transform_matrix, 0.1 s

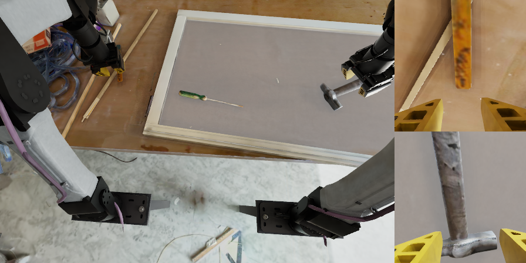R 372 -430 74, 4 -23 -97, -92 -38 5, 50. L 406 307 63, 6 2 -100, 27 -96 0, 33. Camera 27 -8 545, 35 6 -93, 5 -100 -4
right matrix: 0.384 -0.923 0.041 0.372 -0.895 -0.382 -0.230 -0.430 0.228 0.052 -0.972 0.074; gripper: 0.050
left matrix: 0.961 0.271 0.058 0.406 0.270 -0.963 0.018 0.307 0.061 -0.001 -0.998 0.063; gripper: 0.033

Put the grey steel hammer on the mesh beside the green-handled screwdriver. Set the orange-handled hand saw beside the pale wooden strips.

right matrix: 0.394 -0.918 0.035 0.381 -0.891 -0.391 -0.230 -0.429 0.225 0.060 -0.973 0.074
left gripper: 0.034
